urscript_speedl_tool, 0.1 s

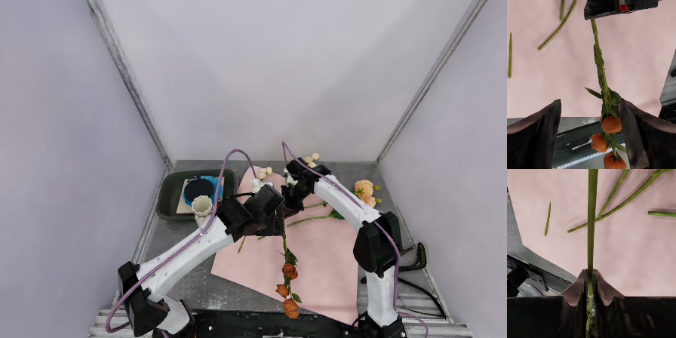R 92 756 395, -43 90 4, 90 43 3, 5. L 41 654 296, 32 83 46, 95 -29 -14, 60. Camera 884, -2 77 64, 100 2 0

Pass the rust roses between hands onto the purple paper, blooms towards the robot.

speedl(in_tool([0.005, -0.001, -0.002, 0.01, 0.03, 0.13]), a=5) # right
rq_move(255) # right
speedl(in_tool([-0.017, 0.004, 0.013, 0.00, -0.01, -0.06]), a=5) # left
rq_move(69) # left
